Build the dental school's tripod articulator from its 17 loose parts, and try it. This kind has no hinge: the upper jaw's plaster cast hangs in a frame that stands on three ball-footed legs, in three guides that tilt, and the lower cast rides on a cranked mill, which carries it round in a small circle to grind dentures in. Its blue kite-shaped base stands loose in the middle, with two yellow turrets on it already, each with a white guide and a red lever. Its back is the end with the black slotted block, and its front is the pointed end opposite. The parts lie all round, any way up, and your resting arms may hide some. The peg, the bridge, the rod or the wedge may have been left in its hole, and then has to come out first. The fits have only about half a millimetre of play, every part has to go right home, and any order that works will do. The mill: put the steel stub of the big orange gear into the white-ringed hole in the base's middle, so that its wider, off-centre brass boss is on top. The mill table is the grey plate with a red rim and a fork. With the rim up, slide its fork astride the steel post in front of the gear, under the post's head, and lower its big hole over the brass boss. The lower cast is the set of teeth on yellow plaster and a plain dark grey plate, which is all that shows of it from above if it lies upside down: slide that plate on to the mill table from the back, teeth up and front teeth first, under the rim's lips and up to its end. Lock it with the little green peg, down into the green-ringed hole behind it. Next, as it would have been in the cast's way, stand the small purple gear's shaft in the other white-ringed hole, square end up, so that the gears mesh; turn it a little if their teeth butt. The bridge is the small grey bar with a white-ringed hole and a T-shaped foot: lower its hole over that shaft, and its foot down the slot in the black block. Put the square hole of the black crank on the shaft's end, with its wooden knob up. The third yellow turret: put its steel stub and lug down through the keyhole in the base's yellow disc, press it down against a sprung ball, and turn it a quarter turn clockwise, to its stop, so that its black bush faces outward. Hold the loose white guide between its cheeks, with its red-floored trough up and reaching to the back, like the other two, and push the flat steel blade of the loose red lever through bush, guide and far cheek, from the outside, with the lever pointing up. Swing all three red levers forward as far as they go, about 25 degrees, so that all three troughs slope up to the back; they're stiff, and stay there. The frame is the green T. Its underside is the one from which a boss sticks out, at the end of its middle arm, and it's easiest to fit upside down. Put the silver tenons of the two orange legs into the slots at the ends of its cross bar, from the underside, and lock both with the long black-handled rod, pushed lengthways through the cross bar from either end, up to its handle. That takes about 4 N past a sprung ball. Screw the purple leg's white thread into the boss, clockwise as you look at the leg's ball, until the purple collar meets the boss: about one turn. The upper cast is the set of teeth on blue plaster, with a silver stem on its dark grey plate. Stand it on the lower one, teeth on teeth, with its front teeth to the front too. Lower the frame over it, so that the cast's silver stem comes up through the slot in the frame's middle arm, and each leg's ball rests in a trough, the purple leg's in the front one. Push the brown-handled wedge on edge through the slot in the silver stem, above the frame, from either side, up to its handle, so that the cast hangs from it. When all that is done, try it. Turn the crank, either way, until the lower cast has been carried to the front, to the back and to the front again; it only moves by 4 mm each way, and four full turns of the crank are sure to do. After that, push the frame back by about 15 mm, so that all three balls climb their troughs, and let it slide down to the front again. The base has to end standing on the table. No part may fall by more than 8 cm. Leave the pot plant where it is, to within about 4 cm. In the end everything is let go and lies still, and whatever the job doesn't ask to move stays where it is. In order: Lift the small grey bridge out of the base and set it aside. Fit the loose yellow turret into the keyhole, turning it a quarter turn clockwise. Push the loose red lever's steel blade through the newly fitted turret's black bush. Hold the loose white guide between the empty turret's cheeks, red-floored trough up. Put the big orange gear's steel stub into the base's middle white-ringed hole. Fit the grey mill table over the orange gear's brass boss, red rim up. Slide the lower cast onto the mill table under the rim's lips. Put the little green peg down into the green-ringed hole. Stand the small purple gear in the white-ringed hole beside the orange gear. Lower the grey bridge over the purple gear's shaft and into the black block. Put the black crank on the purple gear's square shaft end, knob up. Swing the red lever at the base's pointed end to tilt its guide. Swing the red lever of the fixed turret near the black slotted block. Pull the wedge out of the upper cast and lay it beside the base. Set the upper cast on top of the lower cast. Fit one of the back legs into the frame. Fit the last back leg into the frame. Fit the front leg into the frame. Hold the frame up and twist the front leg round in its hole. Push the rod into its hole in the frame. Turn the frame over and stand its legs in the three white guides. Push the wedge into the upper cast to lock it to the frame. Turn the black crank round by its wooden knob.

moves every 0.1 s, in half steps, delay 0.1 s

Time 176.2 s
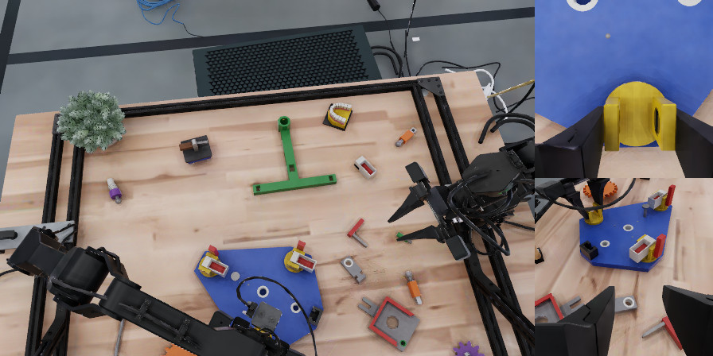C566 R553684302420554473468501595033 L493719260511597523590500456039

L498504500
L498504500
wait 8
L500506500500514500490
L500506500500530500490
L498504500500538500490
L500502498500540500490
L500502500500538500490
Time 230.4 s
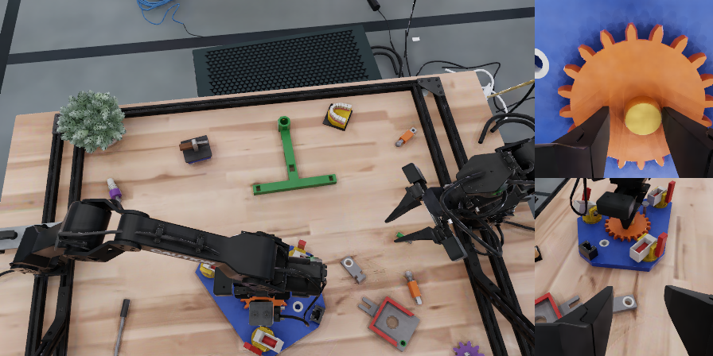C566 R552685302421556473469501595035 L493719284503600499400503502033

R499506486491506485540 L500486502
R501510472481514468532 L496464502500496496500
R502516462476518455513 L494442501499490492500
R502522444476530443500 L482416502495478485500
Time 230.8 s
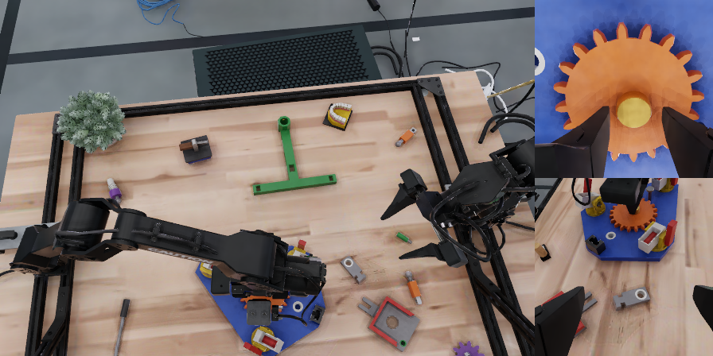C566 R552687298429565473475513596077 L492716284503600499400503501033

R501530432478540435500 L469400505494468479500
R506540422490548439500 L447392507489454473500
R510548419500554442500 L433390509483444466500
R517552415509556455500 L412402511478438464500
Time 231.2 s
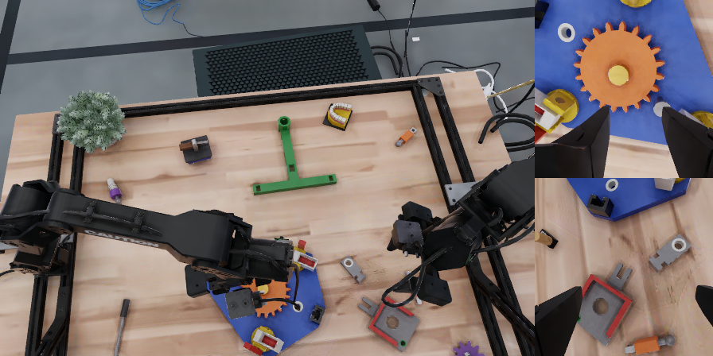C566 R553695285457588483513525596079 L484696285518598497404517476033

R521556416516556461500 L402414512472436461500
R525556428521548476500 L388438515464434460500
R524550442522540486500 L382452518458434458500
R520540460517526494500 L382484518450434459500
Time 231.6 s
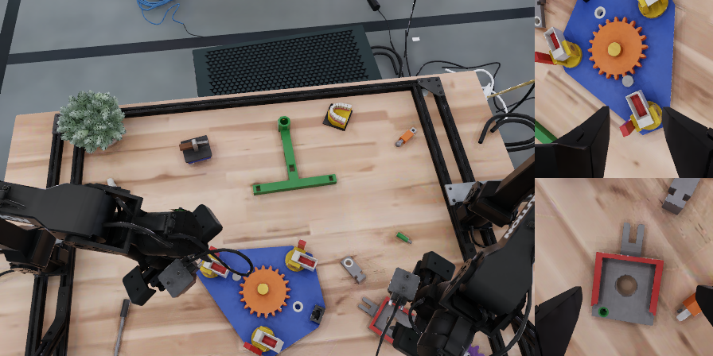C566 R557706270476597506550507586079 L464681287546588493432530433033

R513526473510518497500 L386508517444434458500
R505512488504508500500 L410530513444444462500
R502504496 L433538507447456467500
L461532506462470476500
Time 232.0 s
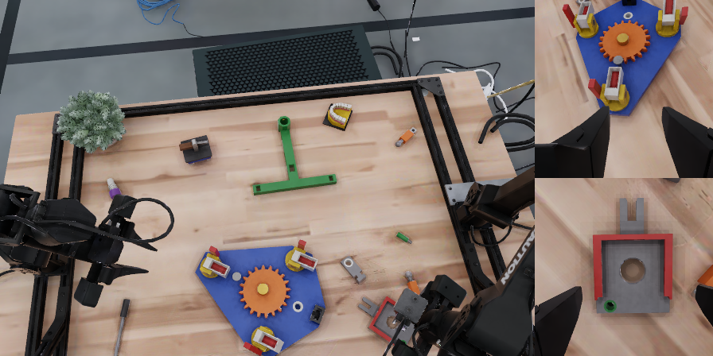C566 R560711266479596516559500580079 L444683290572568490474513404033

L478522504474482483500
L490506501487492491500
L496502500
L500494500
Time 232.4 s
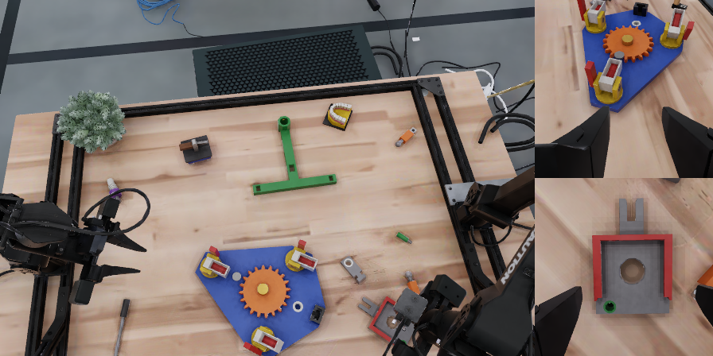C566 R560711266479596516559500580079 L439687290579560489486499401033

L502496502
L502496500
hold
hold
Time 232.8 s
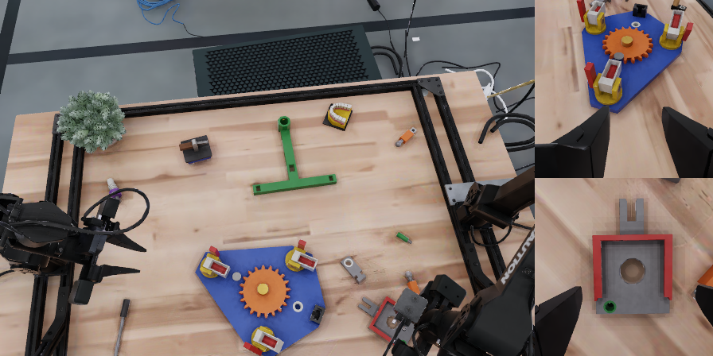C566 R560711266479596516559500580079 L439687290580560488486499401033

hold
hold
R498506500
R498512500
R496518500
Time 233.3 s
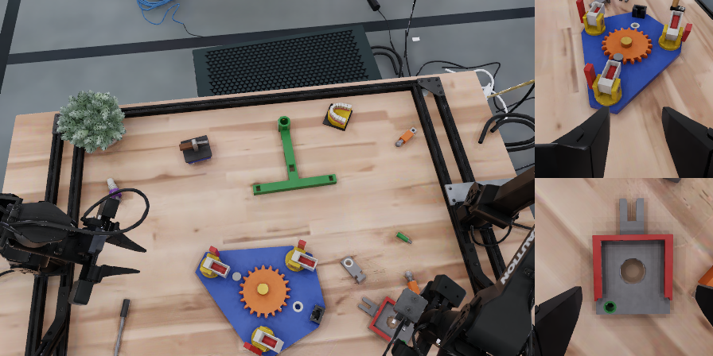C566 R560712266479596515559500580079 L439687290580559488486499401033

R496520500
R496522500
R498514500
R498514500502500498500
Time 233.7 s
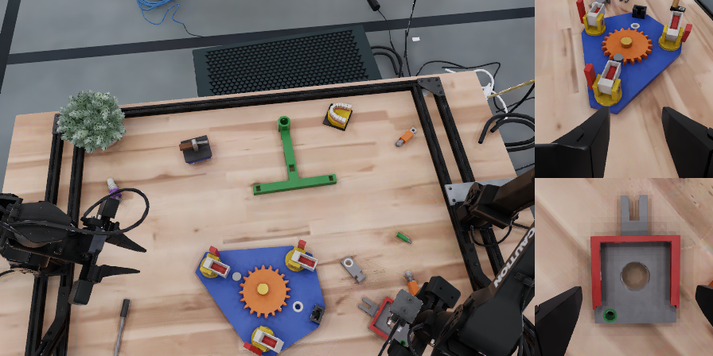C566 R559715266479596515559500580079 L439687290580559488486499401033

R496514500
R496516500
R498514500
R498512502
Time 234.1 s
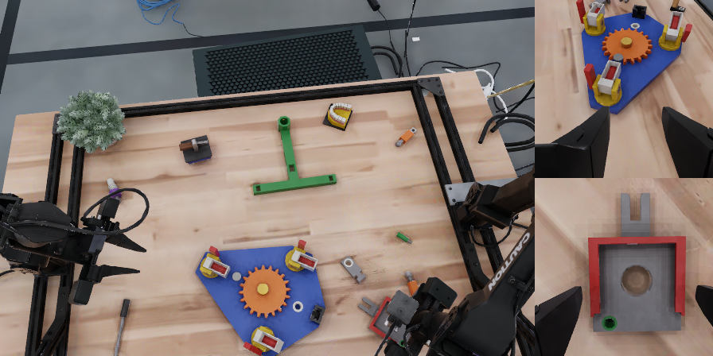C566 R558718266479596516559499580079 L439687290580559488486499401033

R498510500
R498510500
R500508500
R500508500
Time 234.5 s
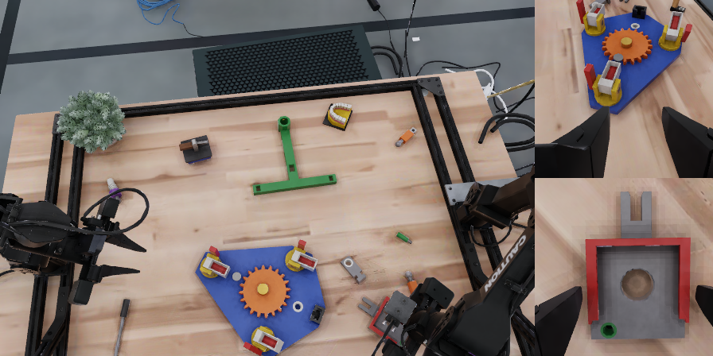C566 R558720266479596516560499580079 L439687290580559488486499401033

R498508502
R498510502
R498510500
R498510500
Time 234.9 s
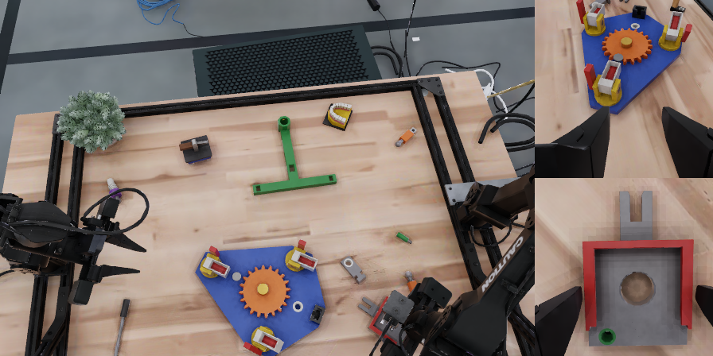C566 R558722267479596516560499580079 L439687290580559488486499401033

R498508500
R498510502
R498510502
R498506502
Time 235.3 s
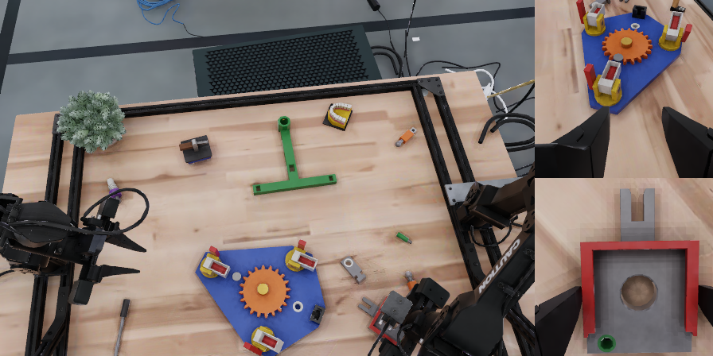C566 R557724267479596516560499580079 L439687290580559488486499401033

R498502500500500500485
R500500498500500500485
R500502500500500500490
R500500498500500500491
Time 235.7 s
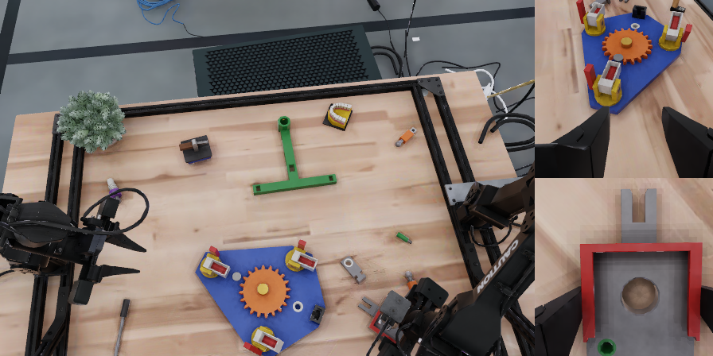C566 R557724267479596516559499580074 L439687290580559488486499401033

R500502500500500500491
R500500500500500500491
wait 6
R500492498
R500484498
R488470501500498498490
R478458502
R453444507498494496490
